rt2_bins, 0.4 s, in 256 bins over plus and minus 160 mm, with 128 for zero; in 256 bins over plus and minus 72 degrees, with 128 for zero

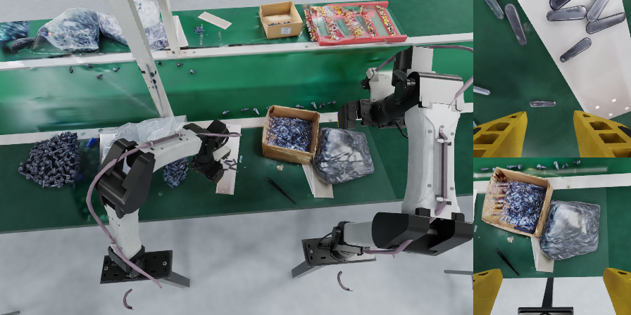R 274 -356 309, 43 2 -90, -2 -100 -3, 94. L 286 80 30, 1 -1 -100, -64 -77 0, 43. Camera -122 -8 871, 49 -1 -87, -7 -100 -3

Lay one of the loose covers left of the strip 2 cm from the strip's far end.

0 128 128 128 128 128 128 0 132 131 118 128 129 129 136
